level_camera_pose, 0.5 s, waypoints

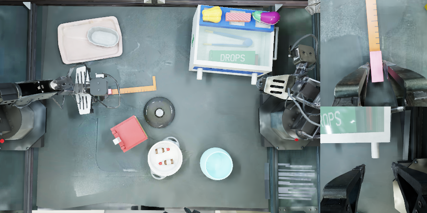R 348 730 112, -17 94 31, 97 21 -9, 41. L -174 847 98, 53 84 4, 8 0 -100, 17. Camera 861, 3 100 6, 100 -3 0
R587683278483594531597521491041 L456712275553584504508500400017

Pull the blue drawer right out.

R587683278483594531597520491041 L456689269566575496516481403000
